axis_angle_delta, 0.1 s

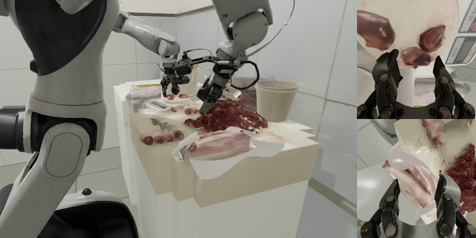R 321 -261 163, -26 39 -88, 49 84 22, 67. L 417 313 57, 0 0 -100, -97 -25 0, 57. Camera 14 -831 355, 35 87 -34, 93 -37 0

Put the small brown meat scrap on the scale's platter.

right position: 0.0 0.0 0.0; rotation: 0.60 -0.43 -0.68 0.1; gripper: 6.8
left position: -0.1 -0.1 2.4; rotation: 0.27 0.96 -0.02 0.2; gripper: 5.8
